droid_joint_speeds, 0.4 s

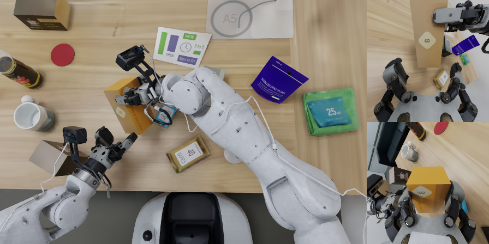R joints -22 -89 26 -52 -7 -6 48, 517 183 183, 16 80 -58, 66 -52 -54, 83. L joints 36 -17 8 -120 -15 10 30, 404 204 152, 82 -42 -37, -16 -81 57, 109. Camera 314 -8 866, 17 4 -98, 1 -100 -4

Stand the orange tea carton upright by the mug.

[0.00, 0.00, 0.00, 0.00, 0.00, 0.00, 0.00, 0.53, -0.05, -0.21, -0.05, 0.16, -0.09, 0.10, -0.07, 0.11]
